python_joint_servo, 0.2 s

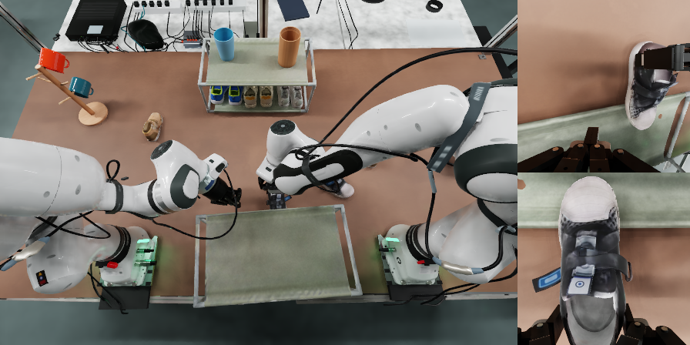R joints 43 24 19 -126 8 142 -130, 206 -40 39, -26 0 -97, -8 100 2, 63. L joints -67 -5 -3 -157 -77 158 -3, 132 104 122, -20 -47 -86, 11 -88 46, 0. Camera -50 18 932, 35 1 -94, -1 -100 -1
right.servo_j([0.749, 0.418, 0.333, -2.198, 0.146, 2.482, -2.271])
right.gripper.move(0.063)
left.servo_j([-1.173, -0.088, -0.059, -2.740, -1.339, 2.762, -0.050])
left.gripper.move(0.000)

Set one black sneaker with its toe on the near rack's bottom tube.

right.servo_j([0.752, 0.420, 0.331, -2.204, 0.140, 2.485, -2.258])
right.gripper.move(0.023)
